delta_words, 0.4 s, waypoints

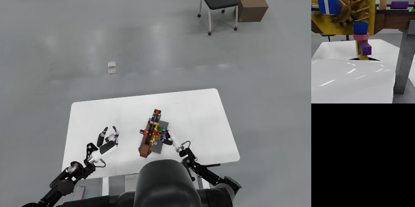R 0 1103 395, -98 2 18, 18 -2 98, 11, tips -56 136 182, -63 168 193, -55 135 143, -77 133 138, -98 136 136. L -243 813 331, 1 -58 82, 88 40 27, 24, tips 25 135 191, 30 177 202, 30 137 150, 52 135 148, 72 138 148. Camera 1229, -2 87 50, 100 2 0

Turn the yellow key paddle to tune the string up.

R left 2 down 1 near 4 tipaway 1 cw 11 tipleft 5 open 22t500500500i499502501 L right 0 tipaway 0 open 2t500500500i500499500
